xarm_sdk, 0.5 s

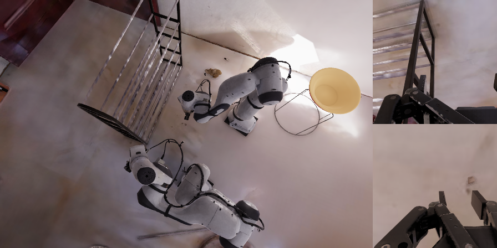R 299 -69 126, -2 -1 -100, -38 92 0, 40. L 350 370 418, 50 -1 -86, -2 100 -3, 88. Camera 59 282 1468, 15 -20 -97, -80 -59 0
right.set_servo_cartesian([299.3, -69.3, 125.9, 180.0, -0.9, -157.4])
right.set_gripper_position(383)
left.set_servo_cartesian([349.5, 370.3, 418.2, -178.1, 30.2, -177.9])
left.set_gripper_position(850)

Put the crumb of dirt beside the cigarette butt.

right.set_servo_cartesian([291.7, -16.6, 83.0, 179.7, -0.1, -155.9])
right.set_gripper_position(385)
